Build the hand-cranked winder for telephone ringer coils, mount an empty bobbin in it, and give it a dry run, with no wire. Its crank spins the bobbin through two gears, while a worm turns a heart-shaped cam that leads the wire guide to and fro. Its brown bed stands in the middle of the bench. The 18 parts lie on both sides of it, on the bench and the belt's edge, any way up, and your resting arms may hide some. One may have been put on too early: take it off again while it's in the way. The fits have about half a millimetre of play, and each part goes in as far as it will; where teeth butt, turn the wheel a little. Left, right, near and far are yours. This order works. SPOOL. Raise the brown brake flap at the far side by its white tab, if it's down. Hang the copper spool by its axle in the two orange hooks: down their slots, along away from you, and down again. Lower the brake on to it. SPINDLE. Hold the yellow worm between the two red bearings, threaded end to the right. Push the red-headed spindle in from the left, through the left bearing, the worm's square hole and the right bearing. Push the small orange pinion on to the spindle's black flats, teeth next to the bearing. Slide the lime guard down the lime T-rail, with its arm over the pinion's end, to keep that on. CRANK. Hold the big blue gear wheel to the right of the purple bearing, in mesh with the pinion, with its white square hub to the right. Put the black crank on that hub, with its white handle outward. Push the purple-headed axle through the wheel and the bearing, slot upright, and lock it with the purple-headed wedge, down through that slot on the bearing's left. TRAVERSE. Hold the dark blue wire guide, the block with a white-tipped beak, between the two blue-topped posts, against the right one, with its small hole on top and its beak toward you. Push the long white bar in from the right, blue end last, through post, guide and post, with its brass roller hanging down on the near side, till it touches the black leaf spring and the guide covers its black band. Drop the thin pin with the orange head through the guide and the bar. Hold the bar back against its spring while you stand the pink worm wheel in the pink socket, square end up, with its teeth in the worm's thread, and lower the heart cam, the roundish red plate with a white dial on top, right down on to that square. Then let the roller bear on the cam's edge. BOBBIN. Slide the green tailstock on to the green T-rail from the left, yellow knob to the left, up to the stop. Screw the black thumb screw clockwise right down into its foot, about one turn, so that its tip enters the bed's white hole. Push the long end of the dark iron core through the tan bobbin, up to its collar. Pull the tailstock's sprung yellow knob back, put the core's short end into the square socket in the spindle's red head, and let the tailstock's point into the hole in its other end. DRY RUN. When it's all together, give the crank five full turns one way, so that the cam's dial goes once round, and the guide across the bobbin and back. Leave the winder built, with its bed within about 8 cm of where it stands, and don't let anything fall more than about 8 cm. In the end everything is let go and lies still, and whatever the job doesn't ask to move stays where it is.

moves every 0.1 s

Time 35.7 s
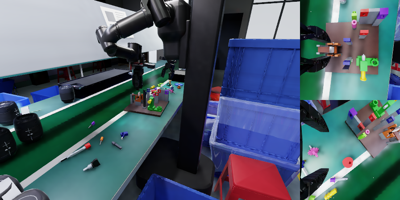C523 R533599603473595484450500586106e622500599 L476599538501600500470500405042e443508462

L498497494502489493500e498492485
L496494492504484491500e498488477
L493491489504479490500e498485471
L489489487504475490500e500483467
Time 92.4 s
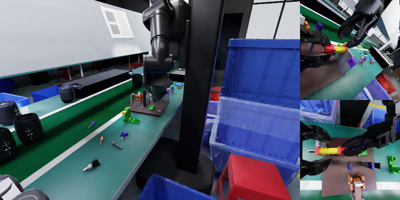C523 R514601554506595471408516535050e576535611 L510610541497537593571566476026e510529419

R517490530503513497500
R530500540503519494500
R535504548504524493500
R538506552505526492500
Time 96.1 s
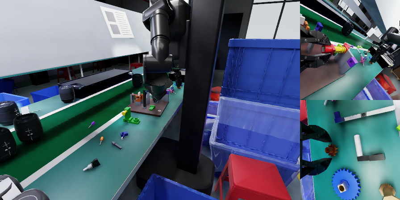C523 R578630655521597486555500584050e587536601 L510611541497537593571566476026e510529419

R500500500499500500460
R500500500499500500460
R499500500500500500460
R499500500500500500477
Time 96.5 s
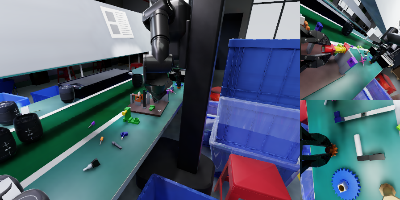C523 R578630656521597485555501584020e587536601 L510611541497537593571566476026e510529419

R500500499500500500481
R500500499500500500481
R500500500500500500481
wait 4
R500493500
R499487500
R496474499499498501490
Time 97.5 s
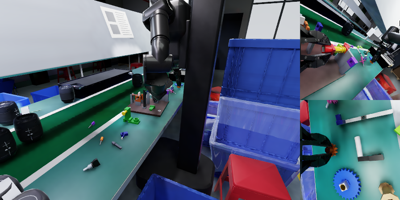C523 R577627654520597484555502583020e590534602 L510611541497537593571566476026e510529419

R493465496497497503490
R484467481491492510490
R474473464485488517490
R470481454482486520490
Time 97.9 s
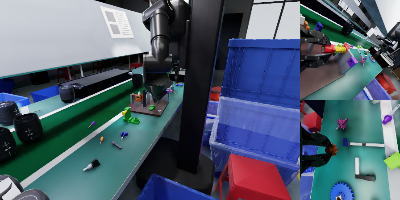C523 R568615643505595469542526587020e599528602 L510611541497537593571566476026e510529419

R468487452481486522490
R469493453482487521490
R471495457483488519490e509494498
R476497465486490516490e507491505
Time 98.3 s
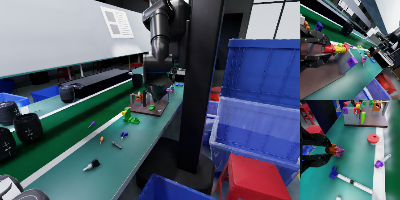C523 R554611624486582444513558581020e603527598 L510611541497537593571566476026e510529419

R484498474490491512490
R490500482493495507490
R493500488495497504490e502494508
R492499490495497505490e503491512
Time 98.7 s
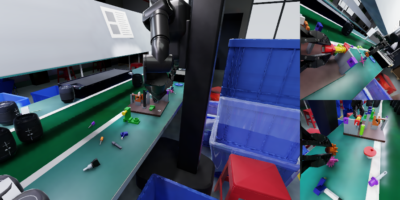C523 R549611616481573435501567575020e603526600 L510611541497537593571566476026e510529419

R494500489496495505490
R486501476491493510490
R476499465486490516490
R469500456482488520490e485506512
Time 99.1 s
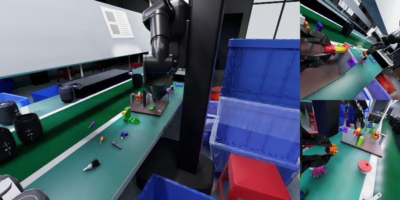C523 R542610605478558422479576562020e600528601 L510611541497537593571566476026e510529419

R465500452480486522490e477509516
R471503454482485520490
R470504455482487519490
R472504463485490516490
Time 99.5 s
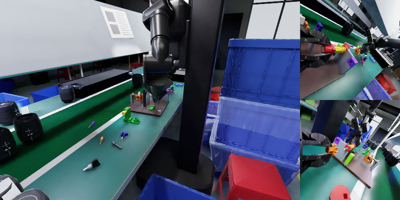C523 R530611586482529406447578534020e589534603 L510611541497537593571566476026e510529419

R476503471488492513490e464514506
R484502482492495509490e475505510
R494504490496496504490
R497502496498498502490
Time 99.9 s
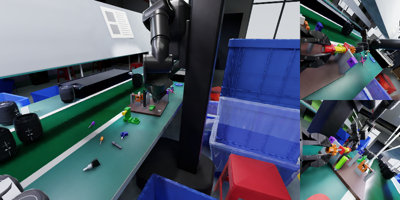C523 R525612579486516402437575522020e579538604 L510611541497537593571566476026e510529419

R498500498
hold
hold
hold
R499499498502499500490
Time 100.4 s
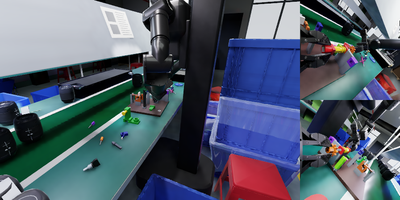C523 R524612578486516402437574521020e578538604 L510611541497537593571566476026e510529419

R498500496503499499490
R499500494
R499500492e504493510
R498500492e503492513
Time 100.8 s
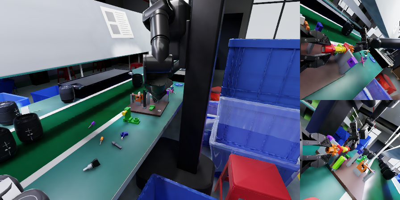C523 R523612576486518403437574523020e580537606 L510611541497537593571566476026e510529419

R501501493
R500500495
hold
hold
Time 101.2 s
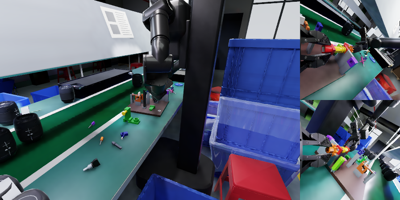C523 R523612574487518403437574522020e580536607 L510611541497537593571566476026e510529419

hold
R499500497
R498500493
R496500489
R495500486e501497505
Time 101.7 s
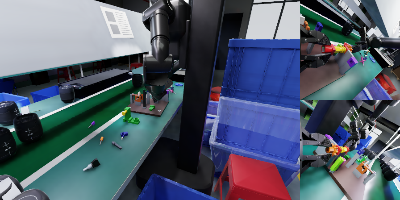C523 R521612571487518403437575523020e581536607 L510611541497537593571566476026e510529419

R496500488e500496507
R499500494
R499500498
hold
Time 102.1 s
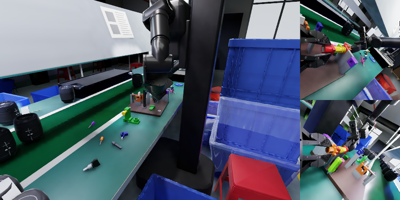C523 R521612569487519403437574523020e581535608 L510611541497537593571566476026e510529419

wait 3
R500500499500500500540 L500500501500500499520
R500500499500500500540 L500500501500500499520
R500500499500500500537 L500500500500500500517
R500500500500500500519 L499501498499500500507
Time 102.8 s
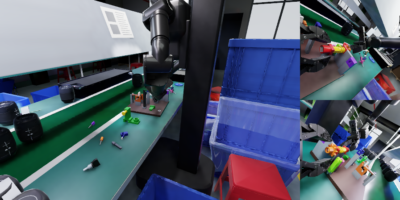C523 R521612569487519403437574522057e581535608 L511610542498537593571566476043e510530419

R500500500500500500507 L499501498
hold
hold
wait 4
R501499507 L500497494
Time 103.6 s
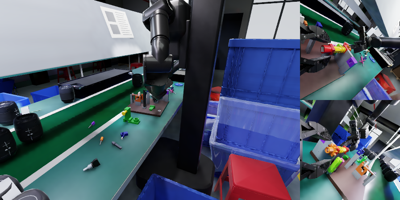C523 R521612569487518403437574522061e581535609 L511610541498538593571565475044e510528418

R502498514 L500495487
R504496532502502500500 L498489472499499499500
R505495546503503500500 L496484461498498498500
R508500560511507500500e509478526 L482483453492493491500
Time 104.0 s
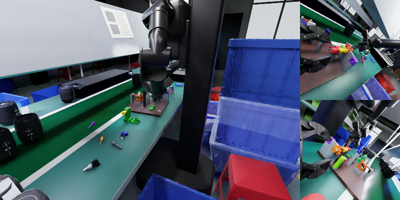C523 R522610582483522404438574528061e582532613 L508606528496541591575561475044e505519410

R509505567518511499500e520470528 L469483450487489485500
R517507569522512498500 L462481450486488484500e454443476
R516507567522513498500 L462481451486488483500e444439485
R517507568522513498500 L462481451485488483500
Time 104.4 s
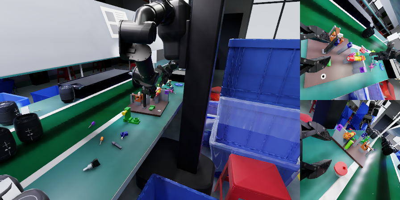C523 R527614610467550420448561559061e591520621 L493599506493561579592535482044e487495402

R516507569522513498500 L462481451484488483500
R516506568522513498500 L464482454486489484500
R515506568522513499500 L466483457487490485500
R515506567521514499500 L471487464489491488500
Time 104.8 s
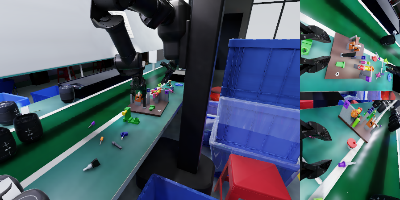C523 R532617639455572448463538585061e598511624 L478593487497577564599509494044e466470408

R516506568521514498500 L476489471491493491500
R515505565521513498500 L485493481494496494500e495476509
R513504562520512498500e508501493 L489495488496498497500e500485503
R511504549516510499500e505506492 L494498495
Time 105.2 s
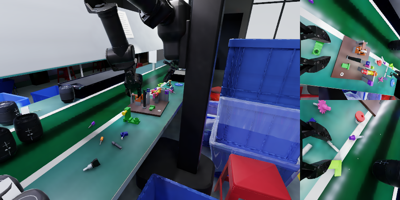C523 R537620665450584480481512597061e601508623 L473590480500582557600500500044e462459413

R507503541513509500500 L497499499
R506502527508505500500
R502500517505503500500
R500500509503502500500
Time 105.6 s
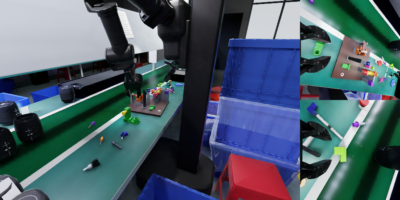C523 R539621675449586493488501599061e601509622 L473590479500582557600500500044e462459413

R499499503
hold
hold
hold
R493501500
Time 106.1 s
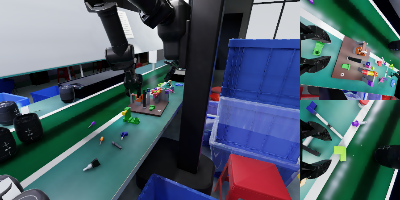C523 R539621675449586494489500599061e601510622 L473590479500582557600500500044e462459413

R487502499
R473506496
R463509495
R466514495
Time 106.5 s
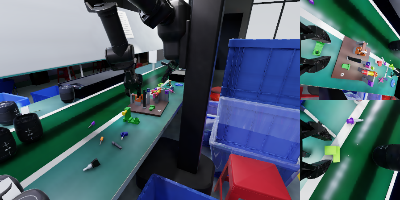C523 R529624674450586494489500599061e597513622 L473590479500582557600500500044e462459413

R475518497
R486516498
R489510499
R494504501
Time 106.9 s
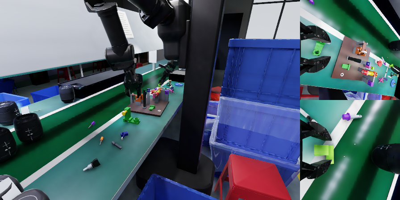C523 R523630673449586494489500599061e592518622 L473590479500582557600500500044e462459413

R498501499
hold
hold
hold
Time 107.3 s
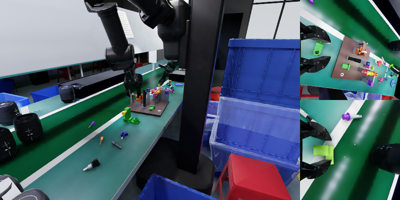C523 R523630673449586494489500599061e591519622 L473590479500582557600500500044e462459413

R499500500500499500460
R499500500500499500460
R499500501500500500460
R500500500500500499466
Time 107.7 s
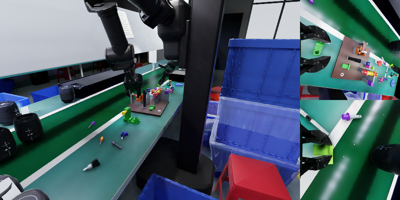C523 R523630673449586494488500599032e591519622 L473590479500582557600500500044e462459413

R500500500500500499469
R500500500500500500469
R501500500500500500469
hold
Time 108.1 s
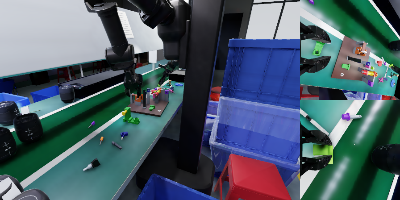C523 R523630673450586494488500599032e592518622 L473590479500582557600500500044e462459413

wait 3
R501494501
R503487501
R503476498498500500490
R504469493496501501490
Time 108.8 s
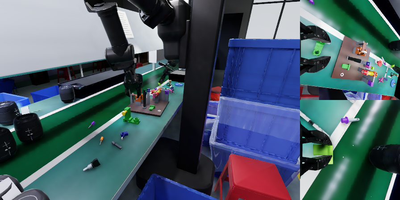C523 R524623672449586492489503599032e595514623 L473590479500582557600500500044e462459413

R500473474489502502490
R497482456481503502490
R494487442476505502490
R491487438474506503490
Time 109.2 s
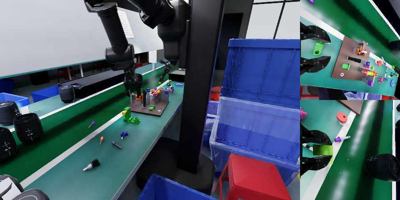C523 R522615653446579471495531595032e601510622 L473590479500582557600500500044e462459413

R491487435472506504490
R491488436472506504490
R490488436472506503490
R490488434471506503490e502519481
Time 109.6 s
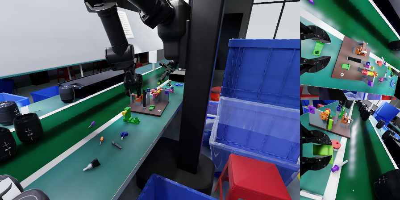C523 R519610626439559447501567574032e602513617 L473590479500582557600500500044e462459413

R489487435472506504490e501521478
R488486436472507504490
R489486436471506504490
R489487435471506504490
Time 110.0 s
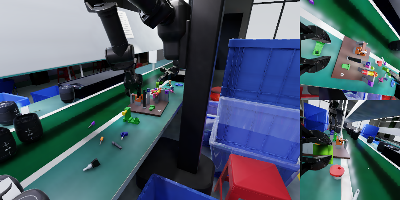C523 R515604599431530434502592540032e603521609 L473590479500582557600500500044e462459413

R490489439473506503490
R491489443475506503490
R492491454480505503490
R494493463484503502490
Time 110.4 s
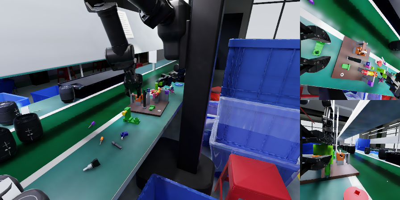C523 R513600578426506433501600508032e602528599 L473590479500582557600500500044e462459413

R495495477489502501490
R496496485493502501490e497507488
R497498494497501501490
R498499498
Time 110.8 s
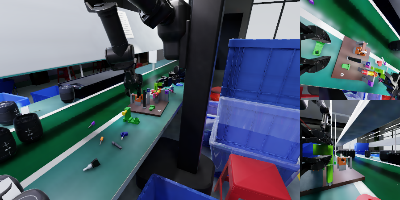C523 R512599572425500434500600499032e601530595 L473590479500582557600500500044e462459413

hold
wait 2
R499498501
R498497501
R498498500
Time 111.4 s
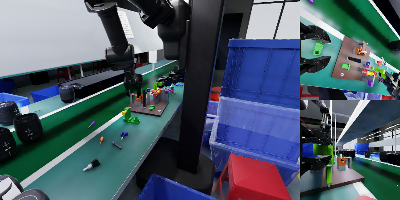C523 R511598573425500434500600500032e601530595 L473590479500582557600500500044e462459413

hold
hold
hold
R500503501
R500505501
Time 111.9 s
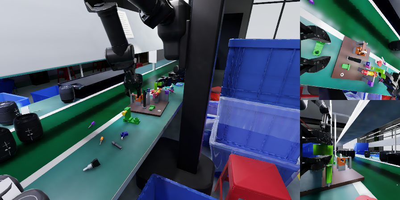C523 R511598573425500434500600500032e601531595 L473590479500582557600500500044e462459413

R500508500
R499509499
R499507499
R499506500
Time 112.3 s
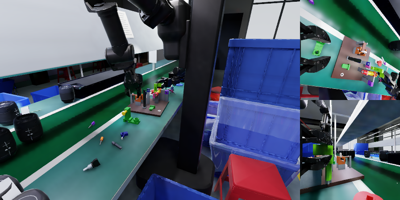C523 R511600573424498435499600499032e599532595 L473590479500582557600500500044e462459413

R501506500
R501505499
R501505499
R501505499
R501505499
R501505499
R501505499
R501505499
R501505499
R501505499
R501505499
R501505499
R501505499
R501505499
R501505499501499500490
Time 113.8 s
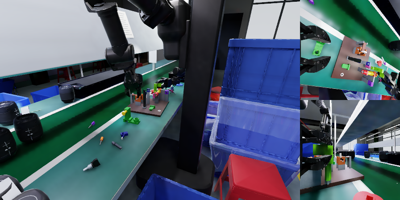C523 R511600573424497435498600498032e598532595 L473590479500582557600500500044e462459413

R500505499501498499490
R499505499501497498490
R499505500501497498490
R499505500502497498490
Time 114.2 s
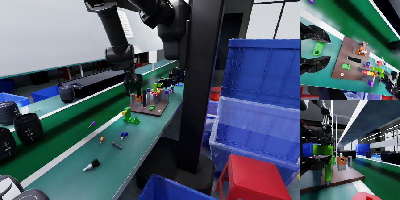C523 R510600573426498432499600498032e597533597 L473590479500582557600500500044e462459413

R500505500503499499490
R503505501503500499490
R504505501503502499490
R505505500503503499490
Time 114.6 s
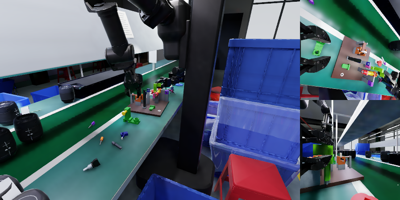C523 R510600573426499433498600500032e598532596 L473590479500582557600500500044e462459413

R505505499502503500490
R505505499501503500490
R505506498500503500490
R504506498
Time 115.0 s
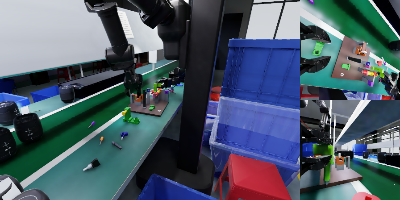C523 R511600573423497437496600500032e599532594 L473590479500582557600500500044e462459413

R503506498499500499490
R502505497
R501505497500497498490
R501505498500496497490
